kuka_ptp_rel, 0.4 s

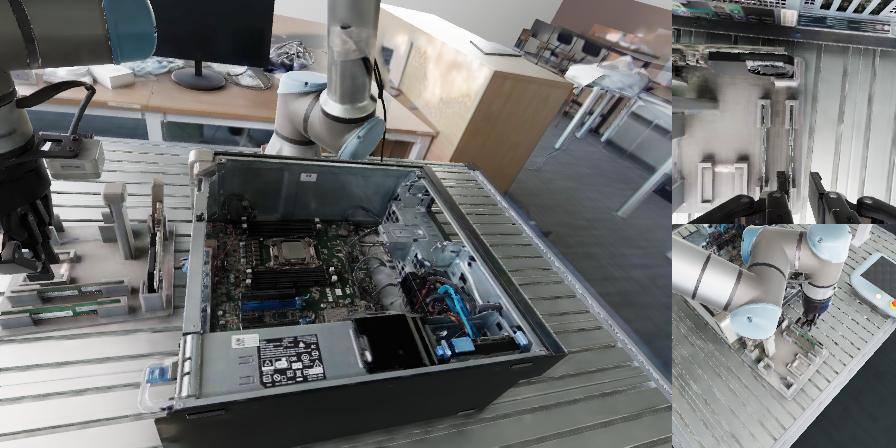R joints 36 -74 103 -120 -91 32, 435 -383 123, 0 0 -100, 100 7 0, 20. Camera 774 -177 505, -70 31 -64, 22 95 22

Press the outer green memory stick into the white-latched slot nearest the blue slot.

PTP_REL {A1 -0.02, A2 4.22, A3 3.71, A4 -7.93, A5 -0.01, A6 -0.03}
GRIP(20.4)
